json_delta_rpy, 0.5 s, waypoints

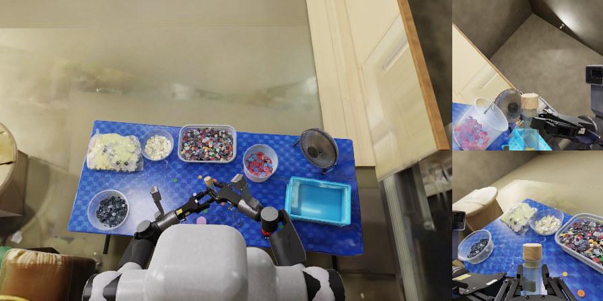R 335 16 260, 53 78 -34, 71 -62 -33, 25. L 303 32 229, 50 -86 8, -64 -30 70, 62. Camera 58 -22 1419, 34 -2 -94, -2 -100 1

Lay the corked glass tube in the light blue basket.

{"right": {"position": {"x": 0.1, "y": -0.1, "z": 0.0}, "rotation": {"roll": 0.0, "pitch": 0.1, "yaw": 0.0}, "grip": 0.00}, "left": {"position": {"x": -6.5, "y": 11.9, "z": -0.5}, "rotation": {"roll": -0.1, "pitch": -0.1, "yaw": 0.0}, "grip": 0.89}}
